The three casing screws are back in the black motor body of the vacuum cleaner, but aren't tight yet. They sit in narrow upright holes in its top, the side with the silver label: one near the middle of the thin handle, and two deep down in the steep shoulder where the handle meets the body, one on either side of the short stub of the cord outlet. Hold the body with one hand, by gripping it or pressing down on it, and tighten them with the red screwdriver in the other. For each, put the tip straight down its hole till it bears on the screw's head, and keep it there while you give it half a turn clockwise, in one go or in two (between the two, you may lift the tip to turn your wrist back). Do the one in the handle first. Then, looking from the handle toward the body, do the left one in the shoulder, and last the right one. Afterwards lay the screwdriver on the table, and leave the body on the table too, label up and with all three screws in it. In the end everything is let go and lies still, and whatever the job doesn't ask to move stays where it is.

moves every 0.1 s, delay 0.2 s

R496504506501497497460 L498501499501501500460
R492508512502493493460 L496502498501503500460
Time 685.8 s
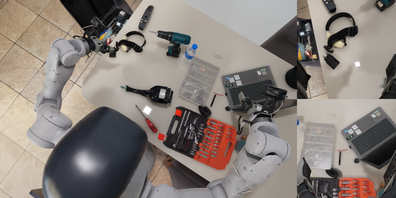C581 R608680283527558577595499468121e573696179 L449709360562558553566497425121e369719278

R486514517503489489461e498502485 L493504497501504499460e481491492
R482518520503487488481e498502483 L490504497502505499469e478489489
R482521517502486487492 L487507496502505501480
R482520516502486487500 L489506496501505500492
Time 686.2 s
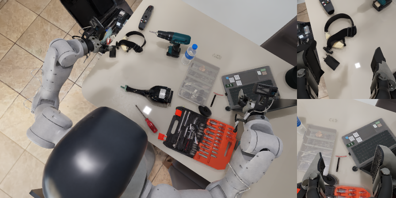C581 R604682289524552582597489479075e572698176 L447709359566556551562498422072e366718276

R481519515502486487500 L490504496501505500500
R480518514502485487500 L490503496501505500500e488493492
R479517513502485487500 L491502495501505500500e487492493
R479517512502485488500 L490503495501506501500
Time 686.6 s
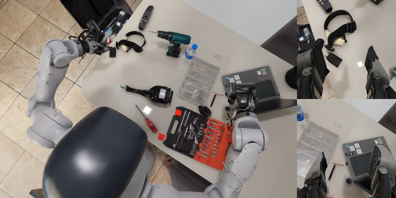C581 R596688296516544588595470498071e571700172 L444710357569555546555500417058e362716273

R478517510502485488500 L491502494500506501500
R479516509502486488500 L492501494500505501500
R479516508501485488500 L493500494499505502500
R478515507501485488500 L494499493499505502500e488487502
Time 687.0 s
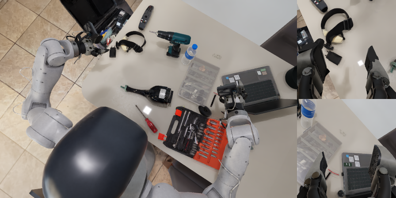C581 R587694301504538592586452517071e569702171 L441711355573555541548502412058e358714271

R478515506501485489500 L495497494499505503500e486484504
R477515505501484489500 L496498493498505504500
R477514504501485489500 L497497493498504504500
R476512503500485489500 L499496493498504504500
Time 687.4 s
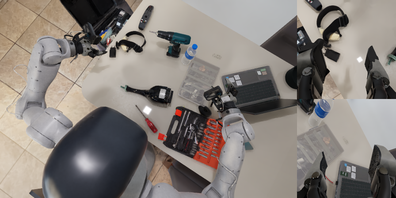C581 R578699304490537592570437533071e569702171 L439710352574558534541502409058e354709272

R475511502500484488500e506489502 L501495492497504504500e487476509
R475510501500484488500e507486501 L501494493497503504500e485472510
R478511497499485488500 L501495493497503505500
R477510497499484489500 L503495493496503505500
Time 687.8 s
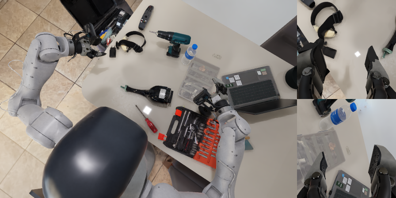C581 R567704305475539588549427547071e570701172 L439708349573563528535500406058e351703275

R476510496499484489500 L504494494496502505500
R475510496499484489500e507483504 L504494494497502505500e492472513
R473509494499484489500e508480504 L505494494497502505500e492469512
R477509492499484488500 L504495494496501506500
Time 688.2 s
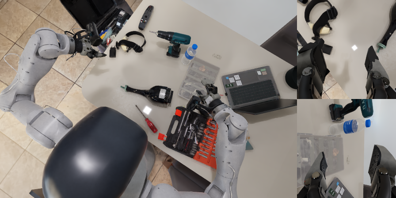C581 R556709303462546580524421556071e572698174 L441705346570568522532497405058e348694280

R476508492499484488500 L505495494496501505500
R474508491498484489500 L506495494496501505500
R472507490498483489500e506484510 L506495495496501505500e499469512
R473507489498483489500e506481511 L506494495496501506500e500467512
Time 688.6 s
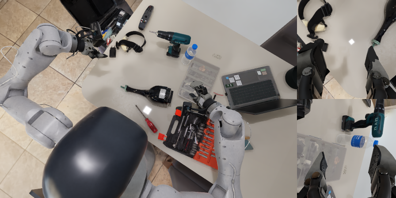C581 R546714299453555570498421561071e574692176 L443703343565574517531494405058e346683284

R475507488497483488500 L506495495496501506500
R476507488497483489500 L506495495497501505500
R474507487497482490500 L506495495497500505500
R474508486497483489500 L507495495496500505500
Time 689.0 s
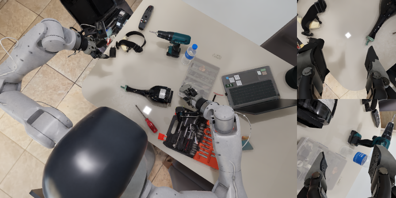C581 R536718294448565555471426560071e576687180 L446700341560579511530491405058e347671289

R475507486497483489500e503482515 L507495496496501505500
R475507486497482490500e503480516 L507495496497500506500
R479507486497482489500 L507496496497500506500
R478507485496483489500 L507496495496501505500
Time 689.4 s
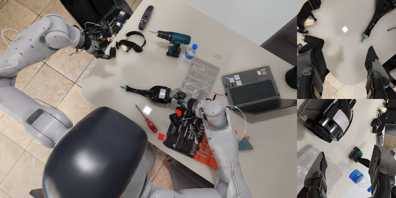C581 R526722288447575538446435554071e577682186 L449698338554584506530488405058e349659293

R478507485496483490500 L507497496496500505500
R479508484496482490500 L508497496497500506500
R481509484496482490500 L508496495497500506500
R481508484496482490500e496478522 L508496496497500505500
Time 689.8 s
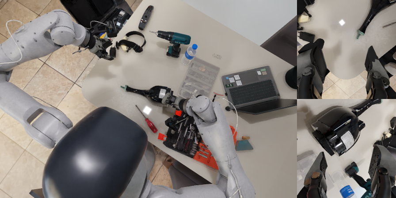C581 R519726281451585521426447542071e576676193 L452696336548588501530485406058e354647296

R482508484496482490500e495476523 L508496496496500505500
R484508484496482489500 L508497496496500505500
R485509485496482489500 L508497496497500506500
R484510484495482490500 L508497495497500506500
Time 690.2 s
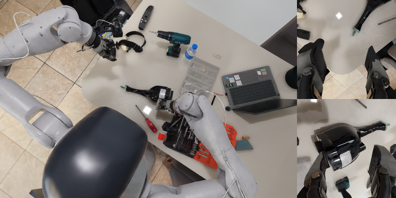C581 R512729274461592505411461524071e575669202 L455694334542591497531482407058e361638298

R485510484495482491500e487475526 L509497495497500505500
R487510484495481491500e485472526 L509498495496500505500
R491510485496482489500 L509498495496500506500e522480502
R490510485496482489500 L509498496497500506500e523480501
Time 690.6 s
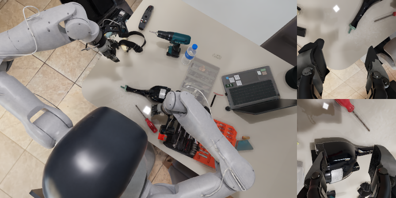C581 R506734268473596490404473503071e571662212 L459693332535593492533480408058e368631299

R489511485495481490500 L508498496497500506500
R490512485495481491500e475476527 L508499496497500505500
R492512486495482491500e472473526 L509499495497500505500
R496511488495482490500 L509499495496500506500
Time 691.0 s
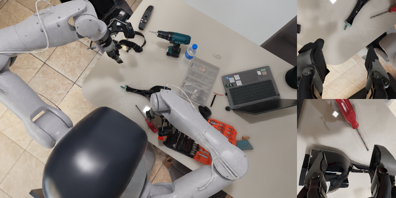C581 R503738262491597479403486479071e564656221 L463692330528595488534478409058e377624300

R497507492497489494500 L506499497498501504500e517488498
R498507493498491495500e480485513 Le509490495
R499508493497489494500e476481514
R499508492497488493500
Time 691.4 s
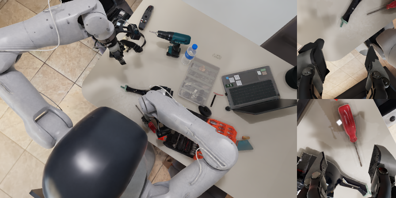C581 R501742257505596474408494461071e555649230 L465691328522596484535477409058e383620301

R499504496498493496500
R499503496499495497500
R500504497499494497500e482487507 Le503493495
R499505495498493497500e479485508 Le504491494
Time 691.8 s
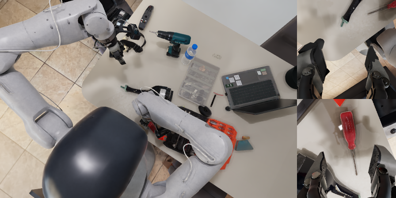C581 R500744255514595472413498450071e548645234 L465691328522596484535477409058e384619300

R501505496498493496500
R500505496498493496500
R500504497499495497500
R500502498499497499500e489493503
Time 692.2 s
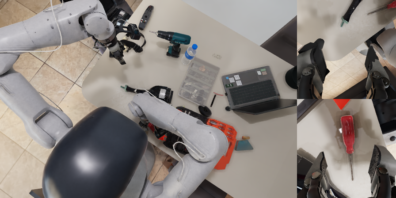C581 R500746253520593471418500443071e542641237 L465691328522596484535477409058e385618299

Re492493501
hold
hold
hold
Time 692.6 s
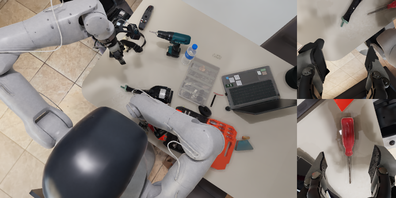C581 R500747252523593471420501440071e539640238 L465691328522596484535477409058e385617299

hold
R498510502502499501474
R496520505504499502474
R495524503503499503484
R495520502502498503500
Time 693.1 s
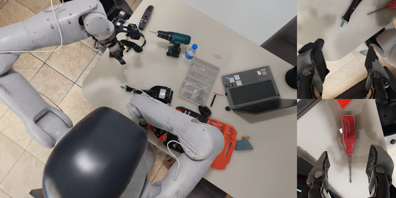C581 R499749254522594473421501439055e538641238 L465691328522596484535477409058e385617299

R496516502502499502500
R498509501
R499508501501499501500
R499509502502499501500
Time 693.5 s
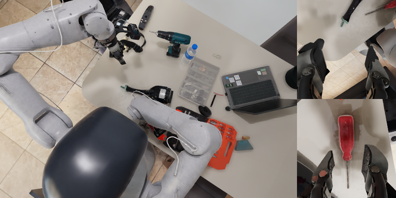C581 R498757255519595477422501438046e538645240 L465691328522596484535477409058e385617299

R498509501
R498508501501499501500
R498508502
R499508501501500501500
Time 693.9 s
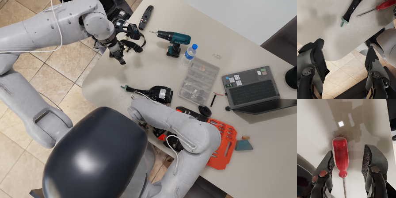C581 R497760255518596479422501437046e538647241 L465691328522596484535477409058e385617299

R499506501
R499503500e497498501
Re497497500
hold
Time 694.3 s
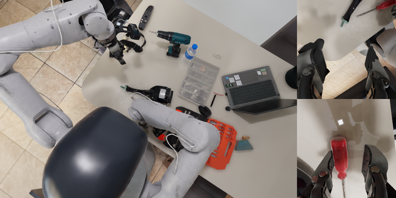C581 R496762256517596480422501437046e538648242 L465691328522596484535477409058e385617299

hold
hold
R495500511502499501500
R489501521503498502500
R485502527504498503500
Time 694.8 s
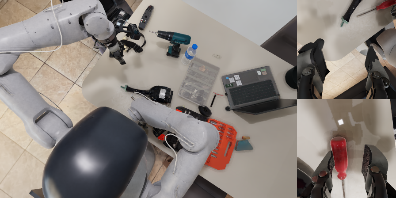C581 R496762256517596480422501437046e537648242 L465691328522596484535477409058e385617299

R484502527503499503500
R484504526503499503500
R484506525503498503500
R489516515502499502500
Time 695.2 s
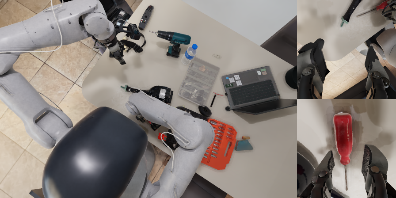C581 R491763267514598485424501435046e534650244 L465691328522596484535477409058e385617299

R494525507
R498523499
R499515498
R499507499500500500460e503510501
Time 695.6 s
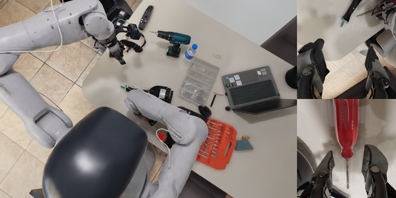C581 R488769272512599488424501435046e531655247 L465691328522596484535477409058e385617299

R500503500500500500460e503507500
R499500499499500501468
R500500500500500500479
R500500500500500500479
